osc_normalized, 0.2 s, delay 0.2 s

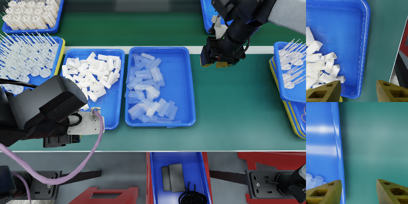R 364 -194 122, 4 12 -99, 3 -99 -12, 39. L 162 215 126, 21 -3 -98, -97 -8 -21, 39. Camera 57 1 565, 36 0 -93, 0 -100 0

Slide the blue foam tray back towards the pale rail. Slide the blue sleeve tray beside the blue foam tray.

[-0.028, -0.032, 0.005, -0.009, -0.020, -0.004, 0.16, -0.002, 0.013, 0.017, -0.009, -0.004, 0.012, 0.15]
